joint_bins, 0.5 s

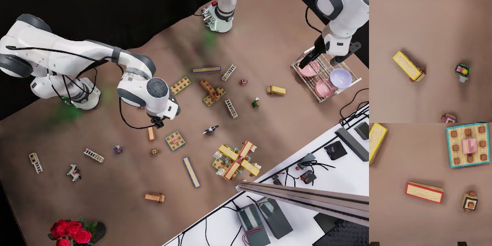R joints 12 1 26 -108 -7 101 -44, 434 -228 345, -4 -17 -98, 99 -11 -2, 65. L joints 1 7 -6 -86 0 96 -9, 611 487 464, 6 -2 -100, 8 -100 2, 88. Camera 724 -233 1329, -19 12 -97, 53 85 0

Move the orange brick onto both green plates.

143 150 140 137 108 138 107 190 128 128 128 128 128 128 128 255
